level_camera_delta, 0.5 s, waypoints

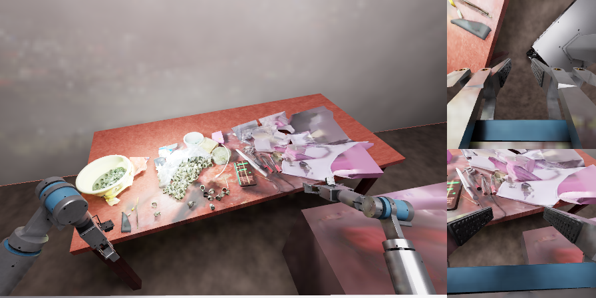R 401 751 576, -1 68 74, 100 -1 2, 92. L -375 746 286, 1 100 1, 71 0 -71, 41. Base. Head 0 43. Camera 855, 0 68 73, 100 0 0

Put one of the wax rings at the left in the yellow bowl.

R500500500500500500500 L500500500500500500499 B524494490
